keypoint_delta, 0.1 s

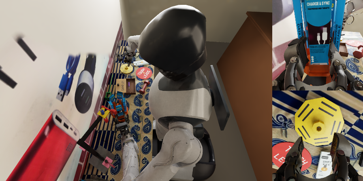R -89 974 1009, -25 96 -10, -38 0 92, 58. L -111 864 409, -30 -32 90, 95 0 32, 41. Camera 1055, 0 82 57, 100 0 0

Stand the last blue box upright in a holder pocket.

R495498508513499500496499481 L500500500495500498505500502
